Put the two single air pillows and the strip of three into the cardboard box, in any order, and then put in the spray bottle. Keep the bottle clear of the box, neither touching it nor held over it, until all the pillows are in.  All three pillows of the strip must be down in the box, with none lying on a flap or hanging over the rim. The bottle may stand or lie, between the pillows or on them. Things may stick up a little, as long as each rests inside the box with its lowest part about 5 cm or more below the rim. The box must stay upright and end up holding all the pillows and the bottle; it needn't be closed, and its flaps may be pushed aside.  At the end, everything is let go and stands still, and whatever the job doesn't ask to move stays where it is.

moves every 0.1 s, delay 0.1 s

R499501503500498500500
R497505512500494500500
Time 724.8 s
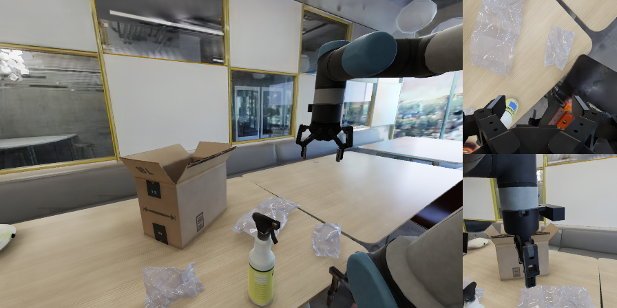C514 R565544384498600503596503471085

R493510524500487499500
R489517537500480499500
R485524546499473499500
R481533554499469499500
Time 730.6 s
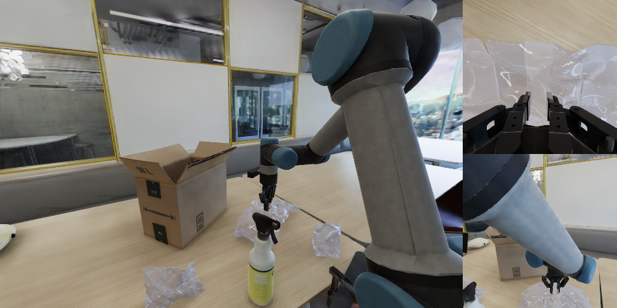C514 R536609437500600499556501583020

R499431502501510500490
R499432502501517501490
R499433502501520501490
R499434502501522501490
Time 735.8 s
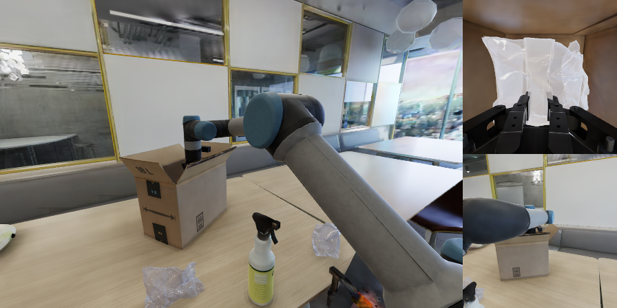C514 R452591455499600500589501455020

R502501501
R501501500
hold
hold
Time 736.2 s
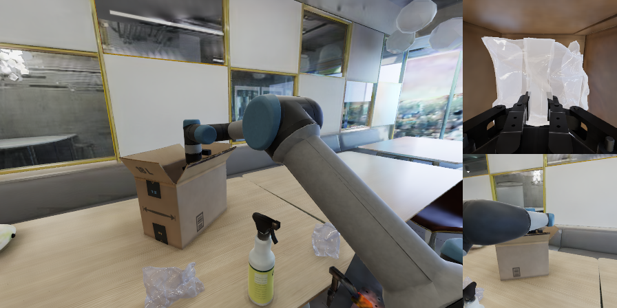C514 R452593455500600500589500455020

hold
R501499500500500500540
R501498500500500500540
R500497500500500500540
R500496500500500500540
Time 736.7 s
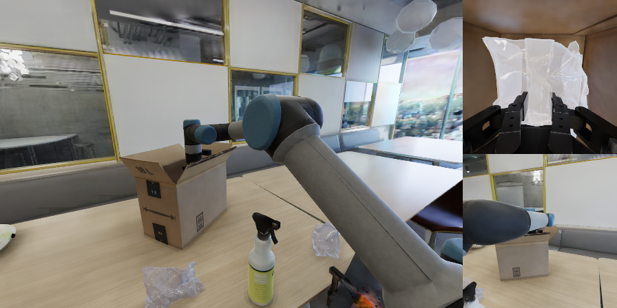C514 R453593455500600500589500455034

R500491500500500500540
R500486500500500500534
R500471500500500500522
R500460501500500500511
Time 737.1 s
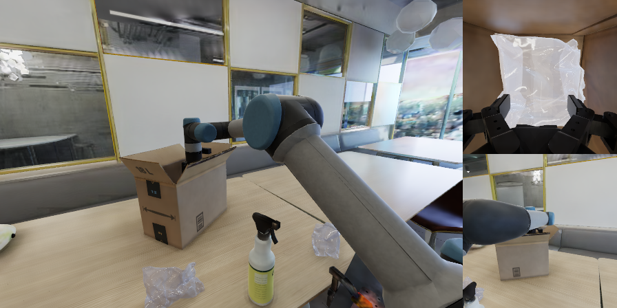C514 R453590455500600499589500455084

R500446501
R500439500
R505435496501501501500
R510435492502502502500
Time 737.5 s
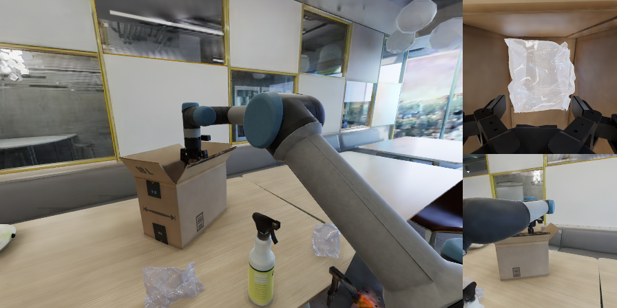C514 R453573455500600499589499455085

R520442484502502503500
R527446478502502503500
R535455471501501503500
R539459469501501502500
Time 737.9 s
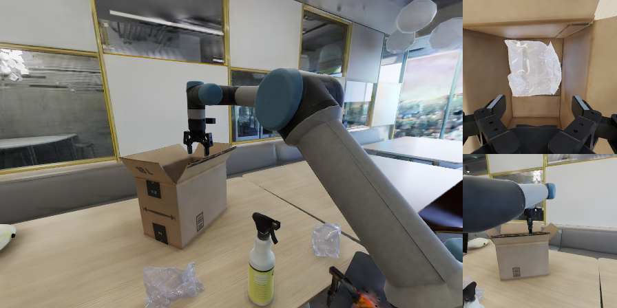C514 R460553449497600501588503453085

R541463467501501502500
R541464467501502502500
R541464466502502503500
R541465467501502503500
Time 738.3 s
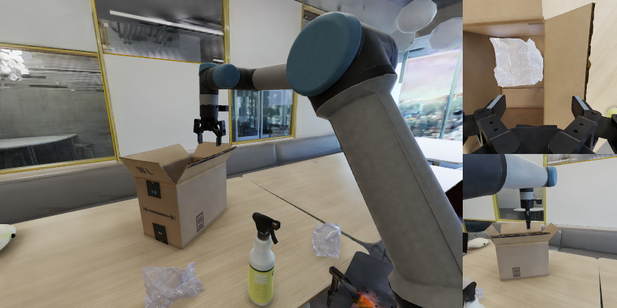C514 R475540438495600502588505452085

R535470471501501503500
R529475477
R516486487
R507494494
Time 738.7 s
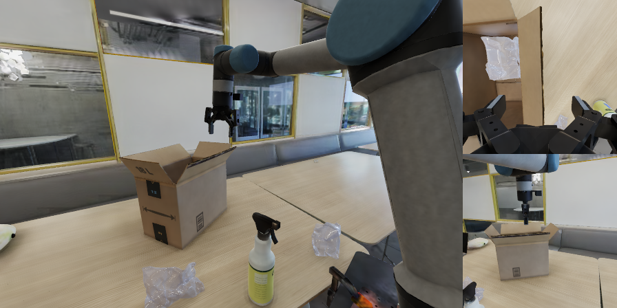C514 R488529428492600504587509451085

hold
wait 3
R503501501
R513507505
R529517510501500499500
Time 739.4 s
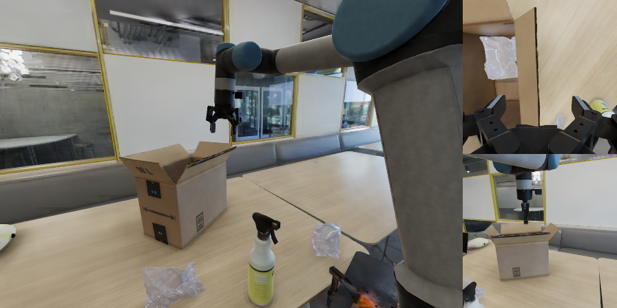C514 R489530428492600503587509451085

R546527514
R560536515500500498500
R572543513
R581550507500501498500
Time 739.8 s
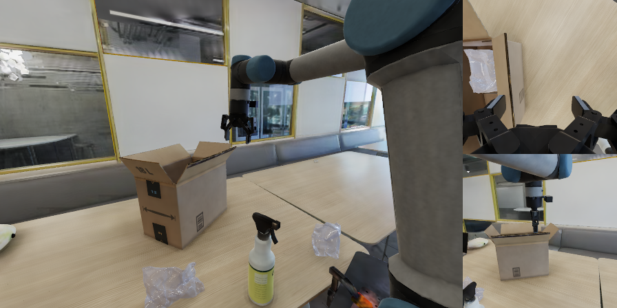C514 R506540433494600504587507451085

R588554499500501498500
R591558490500500497500
R591561481
R588562471499500498500
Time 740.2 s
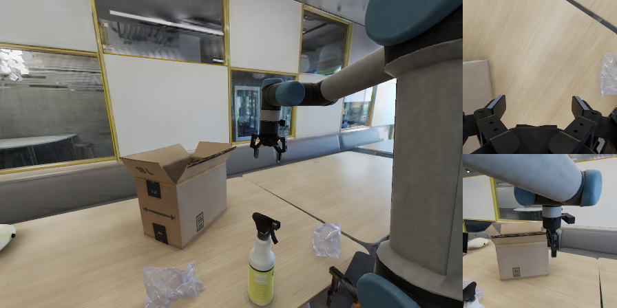C514 R537560432496600503587505451085

R582561462
R574558455498500498500
R563555451
R552549451499500498500
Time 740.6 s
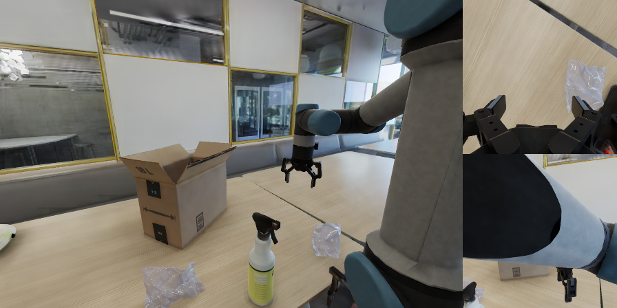C514 R566582419498600502587502451085

R541543454
R531535460499500499500
R522526468
R513515480
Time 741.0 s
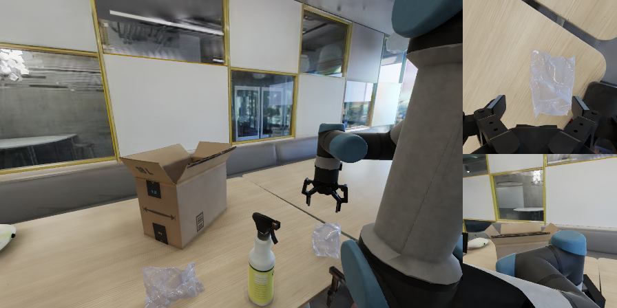C514 R581597403500600501587501450085

R506506492
R502502499
hold
hold
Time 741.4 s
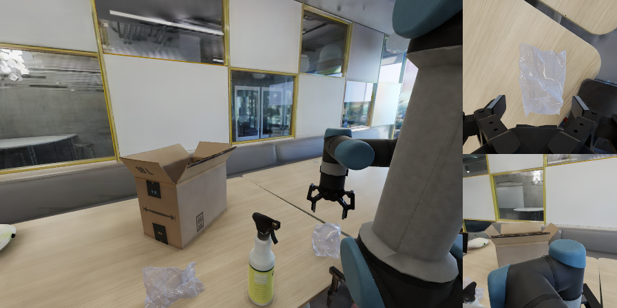C514 R583600399500600500587501451085

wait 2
R501506501
R501522502
R502540502
R502551500
R502548497
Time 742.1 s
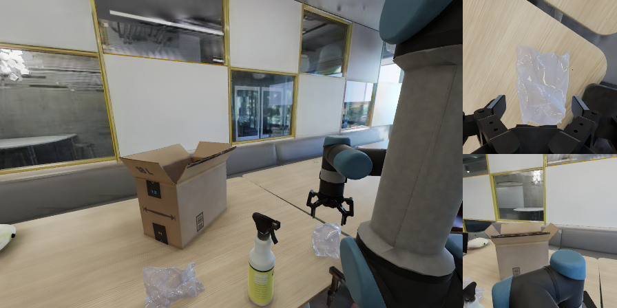C514 R584609400500600501587501451085

R501535496
R500517497
R500505498
hold
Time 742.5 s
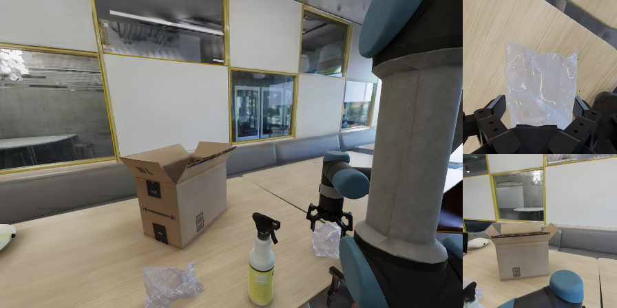C514 R584620399500600501587500451085

hold
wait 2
R500500500499500500460
R500500500499500500460
R500500500500500500460
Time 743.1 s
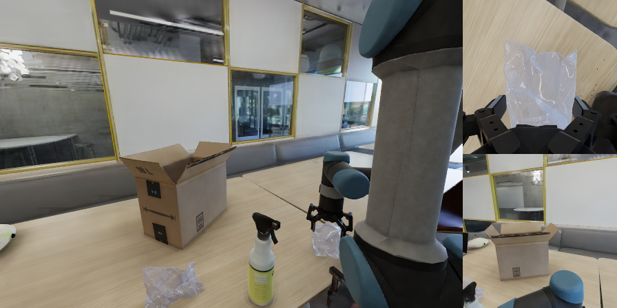C514 R584620399500600500587500451076

R499500500500500500460
R499500500500500500460
R500500501500500500460
R500500500500500500470
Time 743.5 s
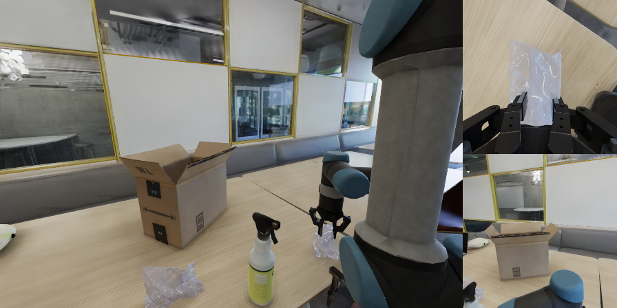C514 R584620399500600500587500451024

R500500499500500500481
R500501499499500500481
R500501499500500500481
hold
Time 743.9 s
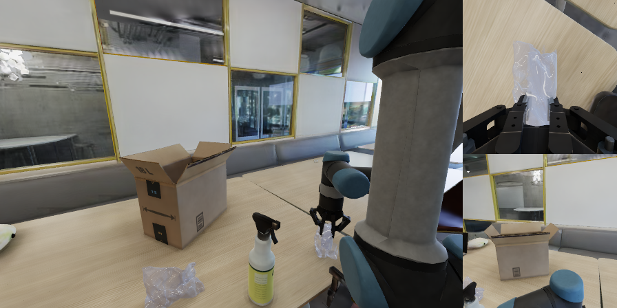C514 R584620400500600500587500451020

hold
hold
hold
R500493499
R500484499
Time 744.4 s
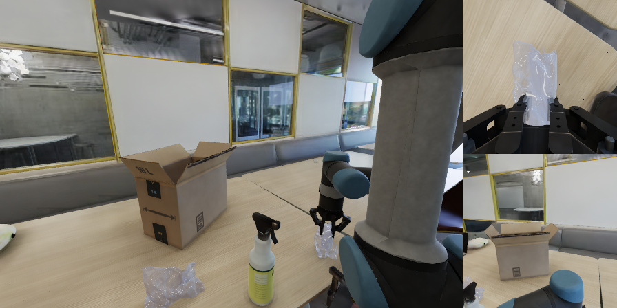C514 R584620399500600501587500451020

R500468499
R500458500
R488449505
R477447510
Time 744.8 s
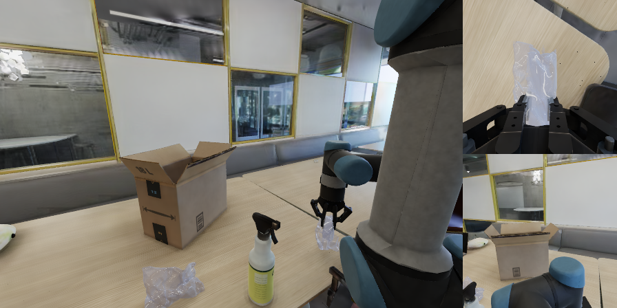C514 R584608399500600500587500451019

R462450515
R457454517500499500490
R452458518
R452457518
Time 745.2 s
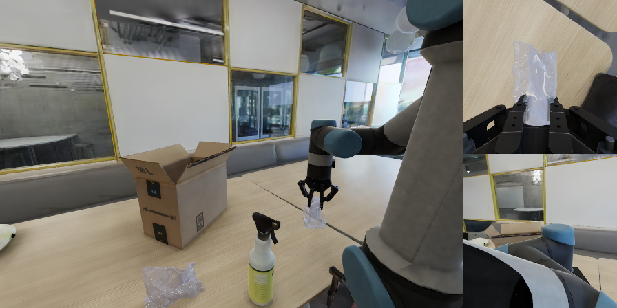C514 R571591404500600500587500451019

R452458517
R452458517500499499490
R452459517
R452459517
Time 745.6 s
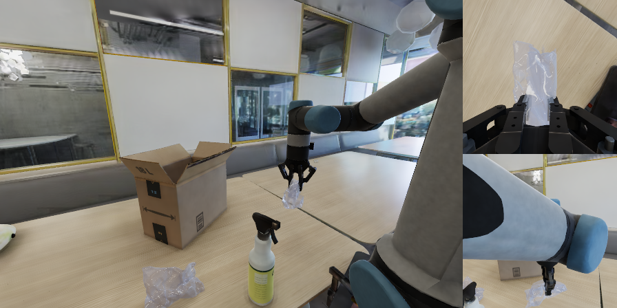C514 R553576409500600500588500452019

R452459517
R452458517500499500490
R452459517
R452459518
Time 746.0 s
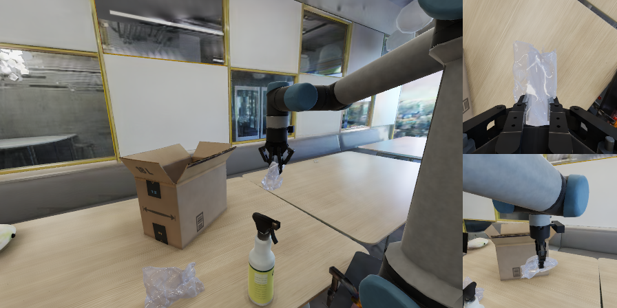C514 R536561415501600500588499453019

R451459517
R451459517499499500490
R451459517
R452459517
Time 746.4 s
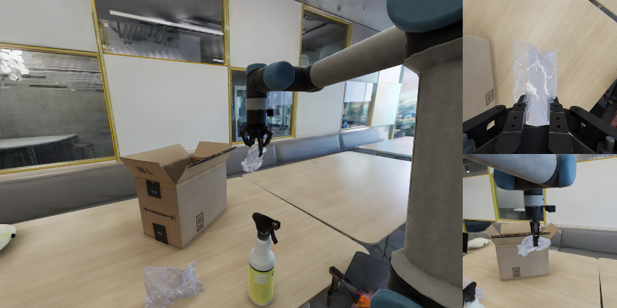C514 R519546421501600499588499453019

R451459517500499499490
R452459517
R451460517
R452459517
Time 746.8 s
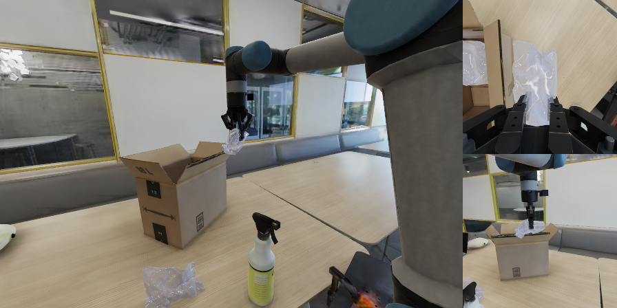C514 R499528428502600499589498454019

R458466514
R465471512500499500490
R480486506
R491494503
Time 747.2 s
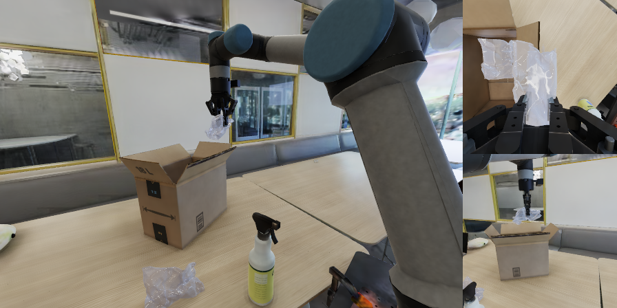C514 R487518431502600499589498455019

hold
hold
hold
R490513509
R466545531501500503490
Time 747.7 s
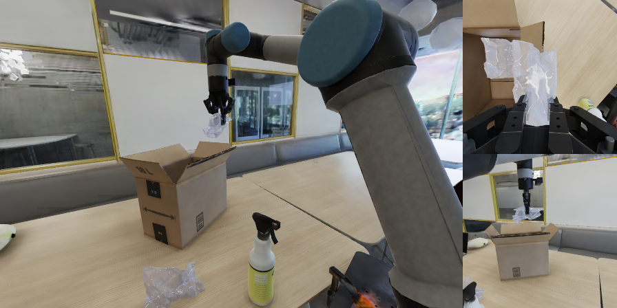C514 R486518432502600499589498455019

R436588556503500505490
R416625568504500507490
R442591544502500504490
R446594535502500504490
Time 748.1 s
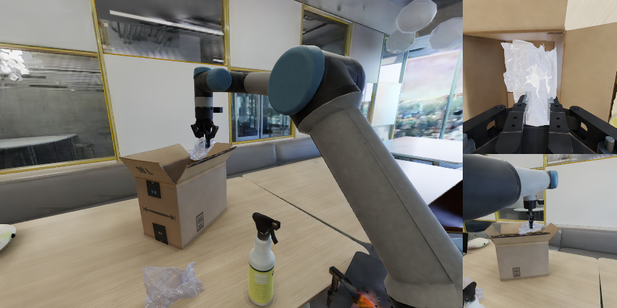C514 R461554452495600503589505455019

R452590528502500504490
R451594527502500505490
R478545511
R494511502
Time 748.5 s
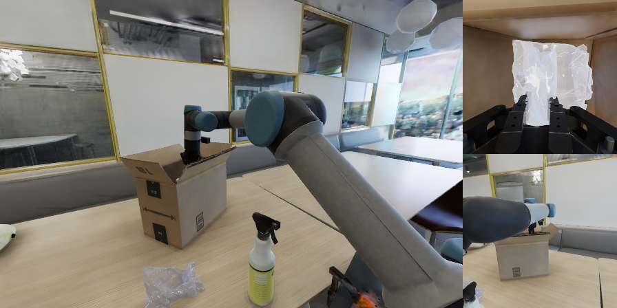C514 R448579459491600504589510455019

hold
hold
hold
R500500500500500500540
R500500500500500500540
